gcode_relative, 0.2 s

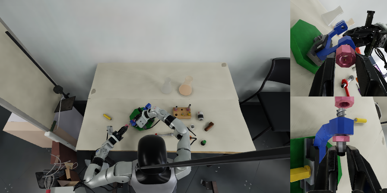R 324 96 109, 3 75 -66, 52 55 65, 12. L 274 156 104, 72 -70 2, -41 -39 82, 24. Camera -96 17 1053, 53 1 -85, -3 -100 -3

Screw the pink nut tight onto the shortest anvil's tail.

T1 G91 G1 X-0.2 Y-0.3 Z0.2 A2.6 B-2.7 C0.0 S0.0
T2 G91 G1 X0.0 Y0.0 Z0.0 A0.0 B0.0 C0.0 S0.0
